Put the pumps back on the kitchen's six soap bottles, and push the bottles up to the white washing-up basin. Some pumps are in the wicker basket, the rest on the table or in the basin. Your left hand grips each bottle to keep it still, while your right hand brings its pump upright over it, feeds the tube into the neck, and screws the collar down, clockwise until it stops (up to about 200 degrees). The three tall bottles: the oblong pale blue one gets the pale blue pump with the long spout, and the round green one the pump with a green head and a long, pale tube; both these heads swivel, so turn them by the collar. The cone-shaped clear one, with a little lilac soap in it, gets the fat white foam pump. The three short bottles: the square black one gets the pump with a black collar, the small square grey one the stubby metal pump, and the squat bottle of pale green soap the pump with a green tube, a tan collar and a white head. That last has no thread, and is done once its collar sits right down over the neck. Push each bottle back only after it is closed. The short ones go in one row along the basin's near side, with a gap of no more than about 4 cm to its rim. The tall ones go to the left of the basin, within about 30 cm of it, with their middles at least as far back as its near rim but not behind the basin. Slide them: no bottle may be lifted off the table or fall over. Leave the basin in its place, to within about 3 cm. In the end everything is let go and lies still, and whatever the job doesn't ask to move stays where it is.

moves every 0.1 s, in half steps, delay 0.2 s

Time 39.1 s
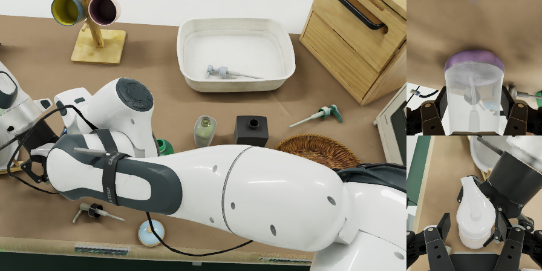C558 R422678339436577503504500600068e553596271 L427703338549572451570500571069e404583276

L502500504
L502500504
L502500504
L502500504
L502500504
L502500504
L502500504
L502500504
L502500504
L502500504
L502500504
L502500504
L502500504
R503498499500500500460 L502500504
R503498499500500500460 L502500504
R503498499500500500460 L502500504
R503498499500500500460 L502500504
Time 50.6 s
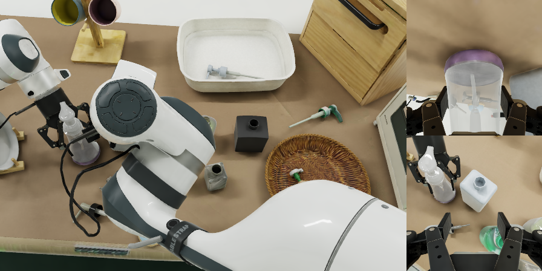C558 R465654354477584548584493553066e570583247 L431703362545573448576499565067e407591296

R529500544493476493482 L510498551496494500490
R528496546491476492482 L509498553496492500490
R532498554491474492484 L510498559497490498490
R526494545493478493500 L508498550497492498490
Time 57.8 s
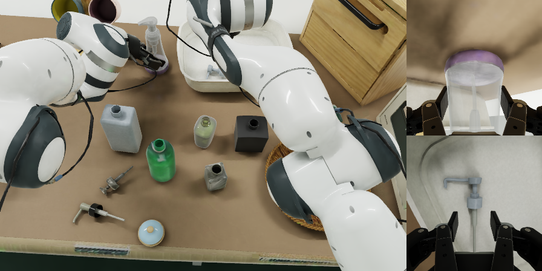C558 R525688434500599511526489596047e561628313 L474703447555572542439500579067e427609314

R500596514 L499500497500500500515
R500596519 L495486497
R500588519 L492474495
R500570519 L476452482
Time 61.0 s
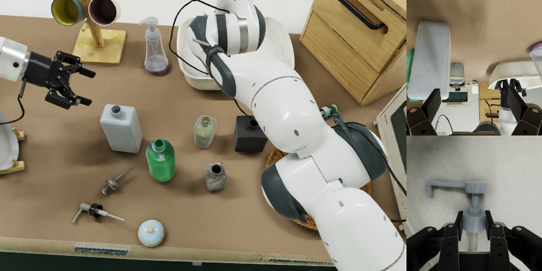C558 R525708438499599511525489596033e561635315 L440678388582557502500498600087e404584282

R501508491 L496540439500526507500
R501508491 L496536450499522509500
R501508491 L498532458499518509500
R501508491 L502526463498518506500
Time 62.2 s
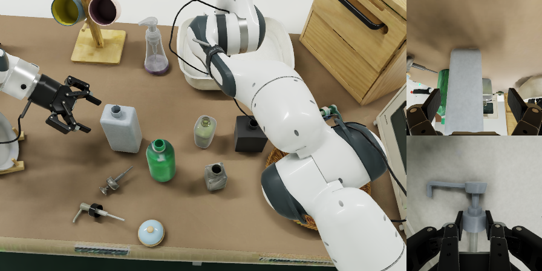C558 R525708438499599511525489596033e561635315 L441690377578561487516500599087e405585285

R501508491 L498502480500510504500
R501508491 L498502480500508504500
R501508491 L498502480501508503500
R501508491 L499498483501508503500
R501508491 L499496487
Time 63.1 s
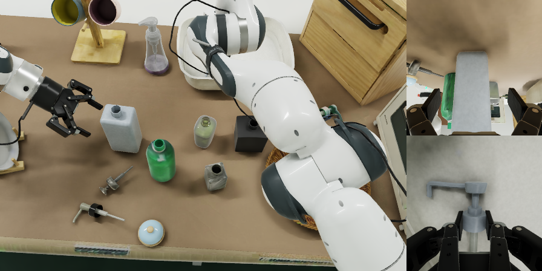C558 R526708438499599511525489596033e561635315 L441692374576563484521501598087e405585285

R501508491
R501508491
R501508491
R501508491
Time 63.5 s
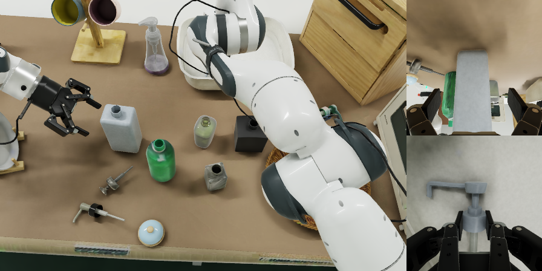C558 R526708438499599511525489596033e561635315 L440691374576563484521500598087e405585284

R501508491
R501508491
R501508491
R501508491
R502484489 L514512500
R502462489 L528524497
R501432487497500501490 L546538494
R501402484 L557548496
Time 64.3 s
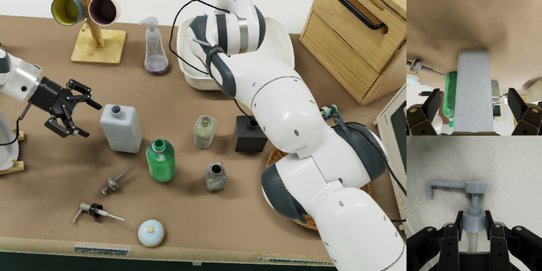C558 R526708438499599511525489596033e561635315 L441691373576563483521501598087e405585284

R500400481496500502490 L554544501
R500386469493496507490 L548542507503494499500
R498380461490494512490 L541538510503494499500
R496376455488490519490 L540538511501494498500
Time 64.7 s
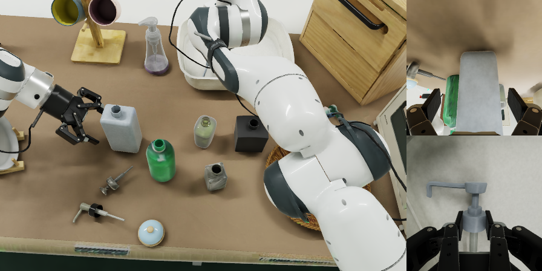C558 R525699438497599512525489596033e562633315 L448696370575563482523501597087e406585285

R491372447487486525490 L535534512501494498500
R487372442485484528490 L532532513501494498500
R484374435485482531490 L528528515501494498500
R486400444488486523490 L523524517501494498500
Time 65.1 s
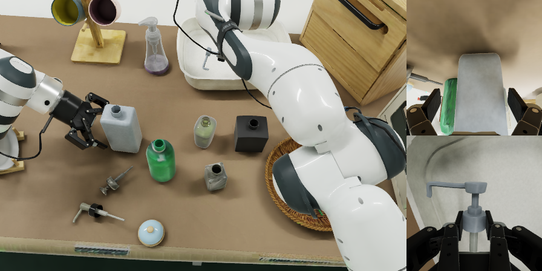C558 R523685435487599508520495598033e566628315 L452700369575563482522501597087e407586285

R484404440487486525490 L518520516501494498500
R480404435486484526490 L515516517501494498500
R477398428485482531490 L514516519504494498500
R476390426484480533490 L514514519504494498500
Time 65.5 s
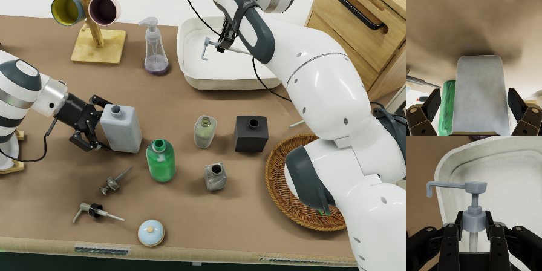C558 R520674431474596503513501599033e570622314 L453701369575563482522501597087e408586286

R475386423486480534490 L513514517
R474392425487480532490 L513514517
R471398422486480534490 L511512516501496498460
R467402418485480535490 L508510514500496500460
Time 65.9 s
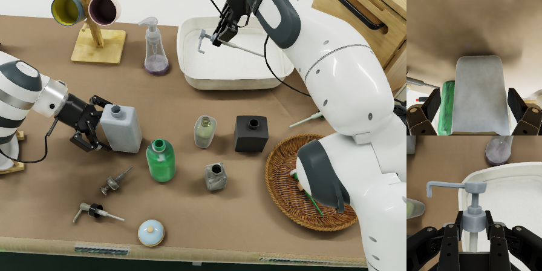C558 R516661425458591496504507600033e574618313 L454701370576563483521500598087e408586286

R469412421487480532490 L505508510500498500460
R467416418489480533490 L499502509500498500460
R461416412486480536490 L497502508500500500460
R466426415487482532490 L497500508500500500460
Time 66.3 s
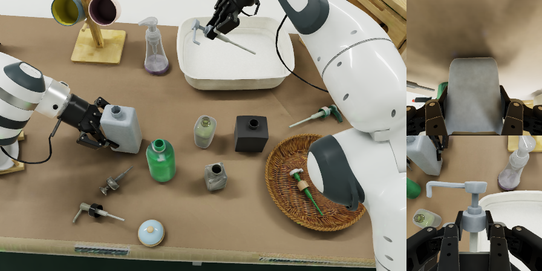C558 R510650418444582488494510599033e577615312 L455703370576563484520500598062e409586287

R463428408486482534490 L497502508500500500460
R459430403486480536490 L497502508
R463440408487482532490 L497502508
R459442403486482534490 L497502508
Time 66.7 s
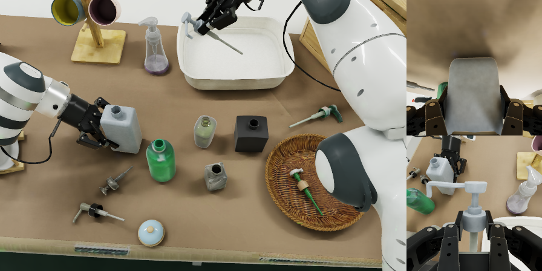C558 R503641412431570481485512598033e579612310 L455703370576563484520500598062e409586287

R454444400486482536490 L497502508
R460450406487484532490 L497504508
R457454404489484533490 L497504508
R450454402489484536490 L497504505
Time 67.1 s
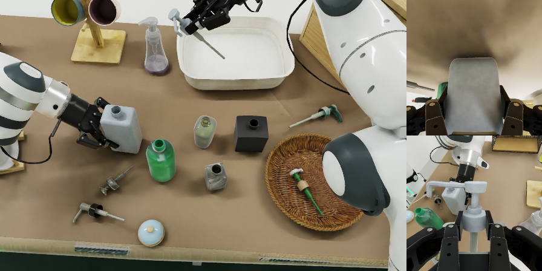C558 R495635404421556473476512596033e580609308 L455703371576563484520500598062e409586287

R454460407490486534490 L497504505
R450464407490488534490 L497504505
R444468405489490536490 L497504505
R447470412491492532490 L497504505
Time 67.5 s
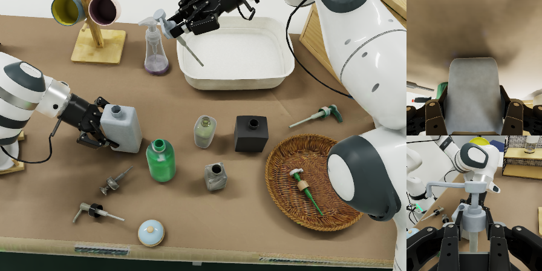C558 R486630396415540465467511594033e580606306 L455703371576563485520500598062e409586287

R442476412491494532490 L498504503
R438478411492496535490 L498502503
R439480414493496533490 L498502503
R434486413491496532490 L498502503
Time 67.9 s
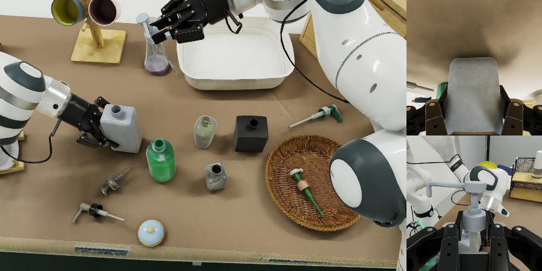C558 R476627389411521461461508592033e579604304 L455703371576563485520500598062e409586287

R436490417492498531490 L498502503
R440492422493498526490 L498502503
R451494429496498521490 L498502503
R460492437497500517490 L498502503
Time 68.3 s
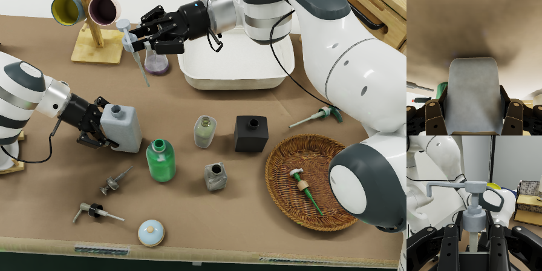C558 R466627381409503459459504591033e577603302 L455703371576563485520500598062e409586287

R467492444497500512490 L498502503
R474492448498500511490 L498502503
R479494451499498509490 L497504501
R481494455498498506490 L497504501
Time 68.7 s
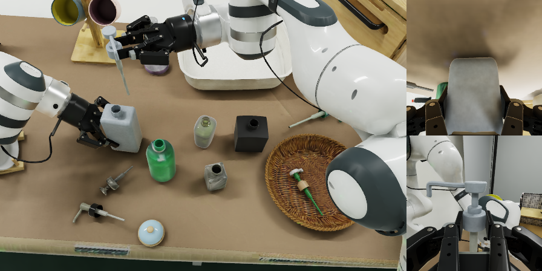C558 R460627377409494459459502591033e576603302 L455703371576563485520500598062e409586287

R482494458498498506490
R481494459
R481496459500498504490
R484496462
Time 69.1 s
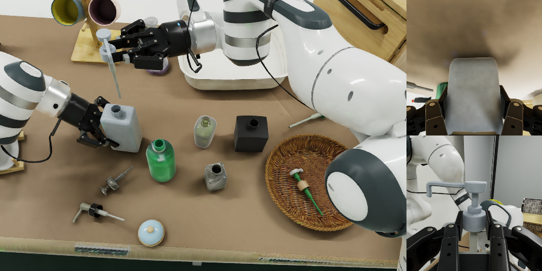C558 R457627375409489459459501591033e575603302 L455703371576563485520500598062e409587287

R489498465
R491498469
R495496471
R495496471
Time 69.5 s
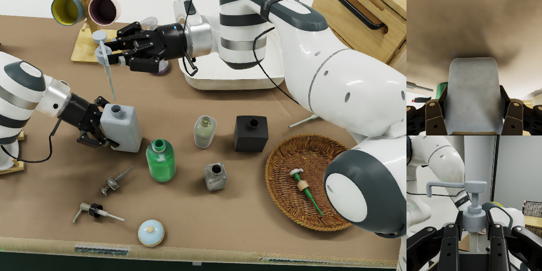C558 R456627374410488459459501591033e575604301 L455703371576563485520500598062e409587287

R496496469
R497494472
R501494477
R505492484
R508494491
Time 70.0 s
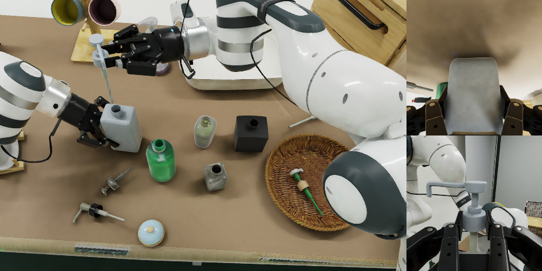C558 R454627371410487458458501591033e574603301 L455703371576563485520500598062e409587287

R508498498
R506502502
R502504504
R498504503
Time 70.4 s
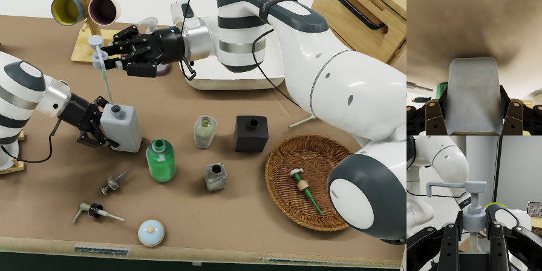C558 R455626370410488458458501591033e575601299 L455703371576563485520500598062e409587287

R496502502
R496500502
R496500502
R496500502
R496500502
R498500503
R498500503
R498500503
R498500503
R498500503
R498500503
R498500503
R498504503 L497502501
R497506505 L497500501
R497510505501500498490
R498512503502500497490
R498518503505500496490
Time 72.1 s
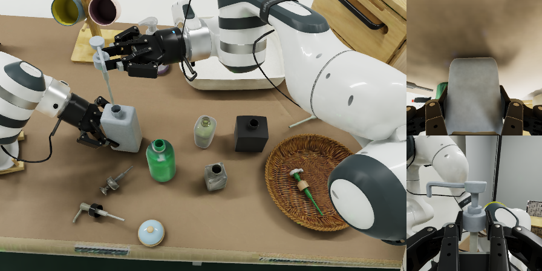C558 R455627370410488458458501591032e575601299 L455703371576563485520500598062e409587287

R499524502505500496490
R500532500
R501540498
R502546497
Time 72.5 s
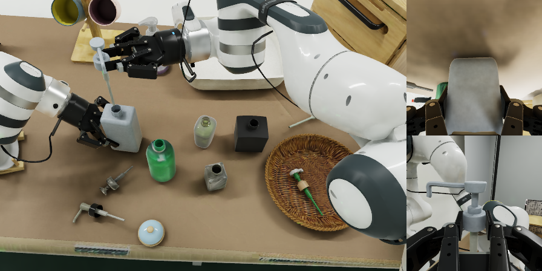C558 R455629371409489459459500591032e574602299 L455703371576563485520500598062e409587287

R503550495
R503552492
R504552490
R505562489
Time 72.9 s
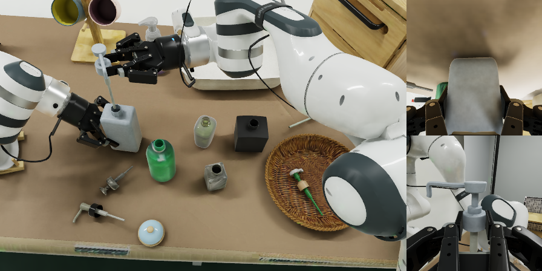C558 R454634372409489460459500591032e574604301 L455703371576563485520500598062e409587288

R506572487
R506586487500496496490
R509594486500496496490
R509574486500496496490
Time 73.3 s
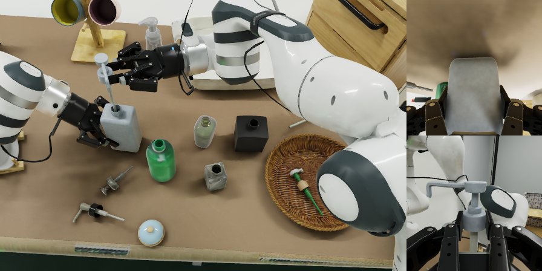C558 R454643372409489460460500592033e573606303 L455703371576563485520500598062e409587288

R510566485502496497490
R508556484502496497490
R509550482502496497490
R509546482502494497490
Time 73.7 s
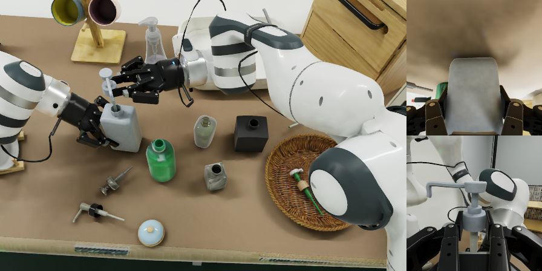C558 R454653373409489461460500592033e572610306 L455703371576563485520500598062e409587288

R509540482502494497490
R509534482502494497490
R509530482502494497490
R509526482502494497490
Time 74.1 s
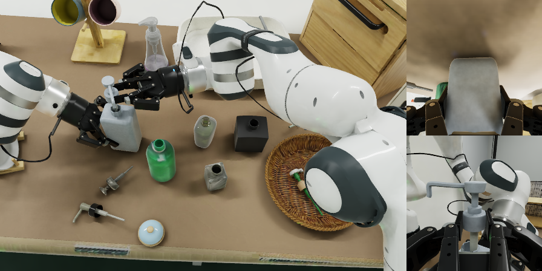C558 R454659373409490460460500592033e571612307 L455703372576563485520500598062e409587288

R508526484502494497490
R508526484502494497490
R510520485
R510514485
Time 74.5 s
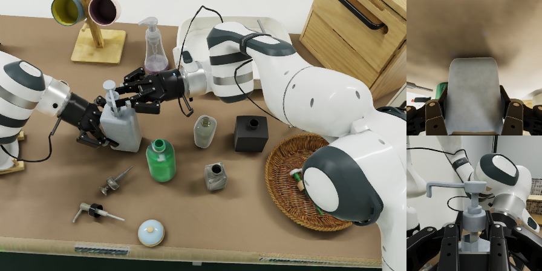C558 R454662372409490460460500592033e571613308 L455703372576563485520500598062e409587288

R510510485
R510506485
R510506485
R507502488
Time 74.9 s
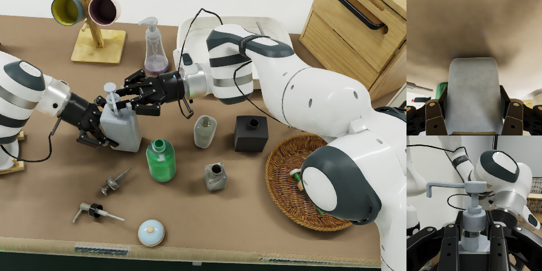C558 R454663372409491460460500592033e571614308 L455703372576563485520500598062e409587288

R506498490
R507496493
R506494494
R505494496
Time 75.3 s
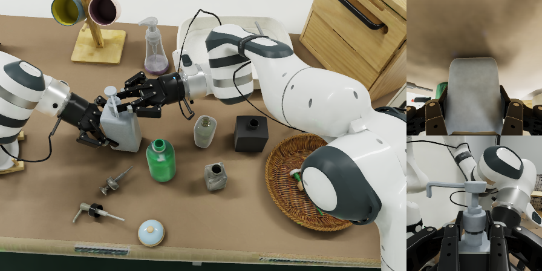C558 R454665371409492458458500591033e571614308 L455703372576563485520500598062e409587288

R504494498
R503496499
R501496498
hold
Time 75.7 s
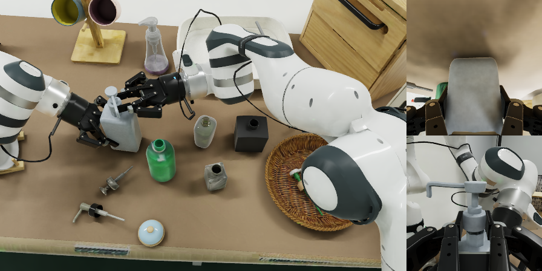C558 R455664371410492458458500591033e571614308 L455703372576563485520500598062e409587288

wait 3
R501500498
R500502500502502501490
R500510500
R497516501
R499522502
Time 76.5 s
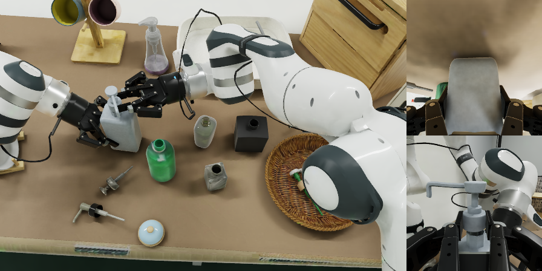C558 R455664371410491458458499591032e571613309 L455703372576563485520500598062e409587288

R498526503
R498530503
R497530505
R495534504
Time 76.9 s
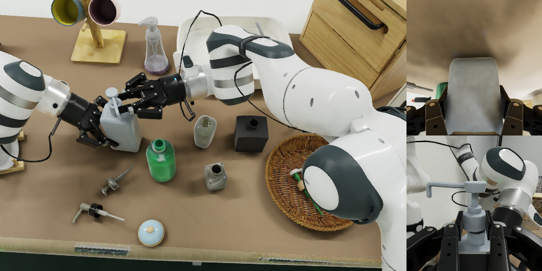C558 R455665370410491458458498591032e571613309 L455703371576563485520500598062e409587288

R495538504
R495538504
R495538504
R495538504
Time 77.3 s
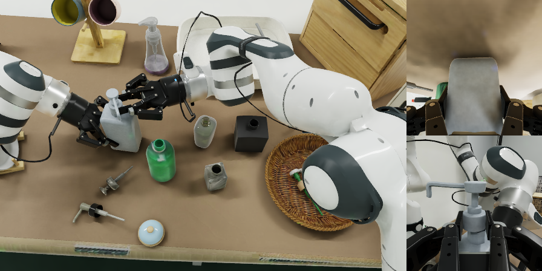C558 R455665370410491458458498591032e571614309 L455703371576563485520500598062e409587288

R495538504
R497538505
R497538505
R497538505
R497538505
R497538505
R498524503
R499514502
R499506502
R500500500497500501490
R500494500
R501488498
R501490498
R500486500
R498486503
R497486505
R496488507
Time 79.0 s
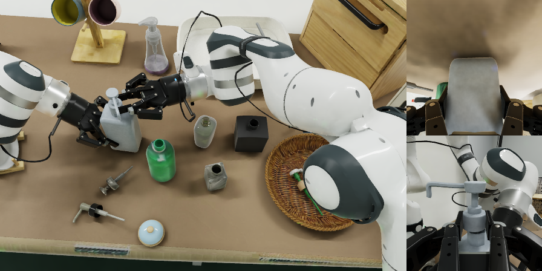C558 R455664370410491458458498591032e571613309 L455703371576563484520500598062e409587288

R496490507
R496494507
R496494507
R496496507
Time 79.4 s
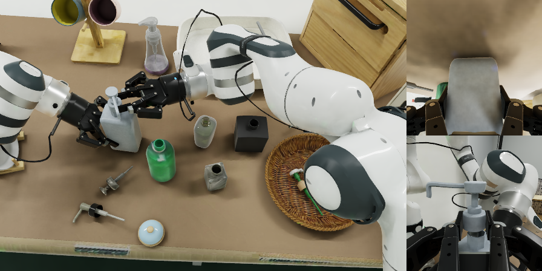C558 R455663370410491458458497591032e572613308 L455703371576563484520500598062e409587288

R496496507
R496496507
R496496507
R496498507
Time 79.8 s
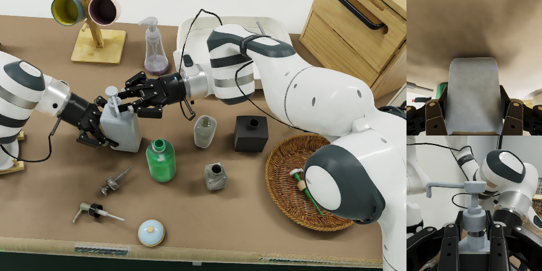C558 R455663370410491458458499591032e572613308 L455703371576563484520500598062e409587288

R497500505
R497502505
R497502505
R498504503
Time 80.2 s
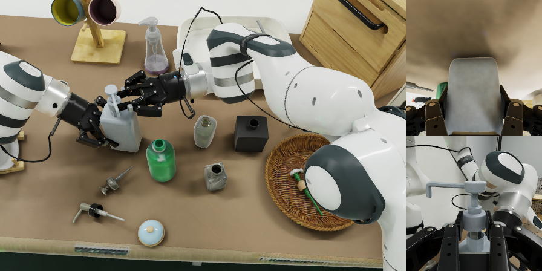C558 R455662370410491458458499591032e572613308 L455703371576563484520500598062e409587288

R498504503
R498504503
R498504503
R498504503
R498502503
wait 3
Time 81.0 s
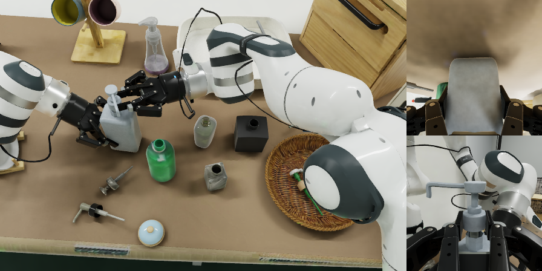C558 R455663371410490458458499591032e571614309 L454703371576563484520500598062e409587288

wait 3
R498500499503500499490
R496502500
R496506500
R496512500506502499490
R496520500
R496524500
R496530500
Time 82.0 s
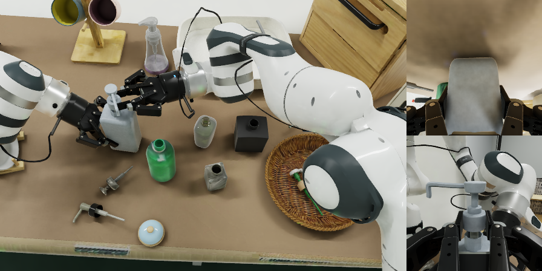C558 R455663371410490458458499591032e571614309 L454703371576563484520500598062e409587288

R496532500
R496532500
R496530500
R496530500
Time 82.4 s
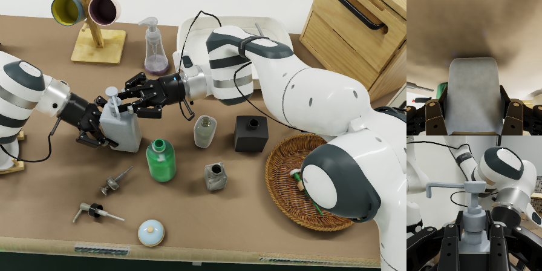C558 R455666371410490458458499591032e571615310 L454703371576563484520500598062e409587288

R499530502
R499524502
R499516502
R499510502
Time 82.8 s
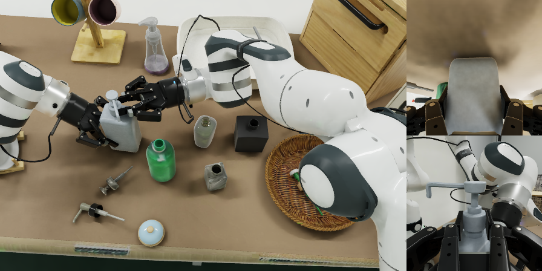C558 R454669371410490458458499591032e571616310 L454703371576563484520500598062e409587288

R499508502
R499510502
R499510502
R499510502
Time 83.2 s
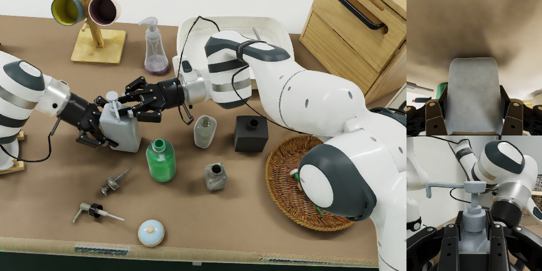C558 R454669371410490458458498591032e571616310 L454703371576563484520500598062e409587288

R500508500
R500508500
R500506500499500497521
R500502500499500497521
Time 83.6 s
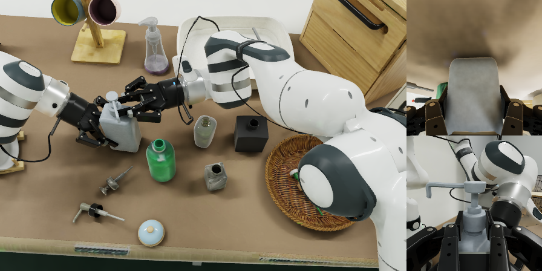C558 R454669371410490458459497591032e570616310 L454703371576563484520500598062e409587288

R502502501499500497521
R502498497499498497512
R508492495
R512488496
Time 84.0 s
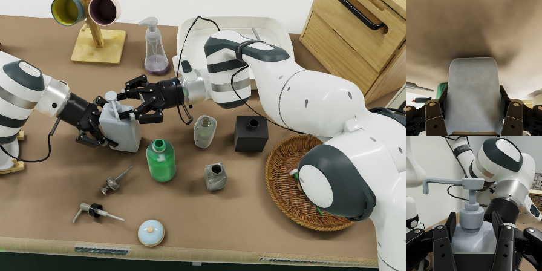C558 R454670372409492460460497592053e570616310 L454703371576563484520500598062e409587288

R535480505500496500510
R555474514499496497510
R558466513505492489509
R558458506509490478500
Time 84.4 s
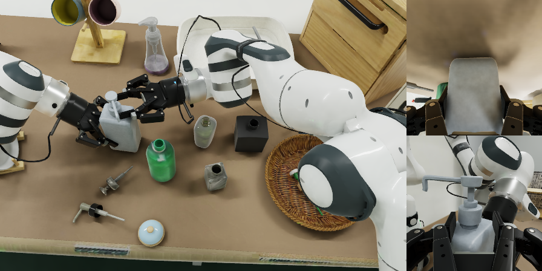C558 R455671374408494460461496592063e571616310 L454703371576563484520500598062e409587288

R541452495514486466506
R526446486517484459506
R512448481518486452505
R505454482520486449500
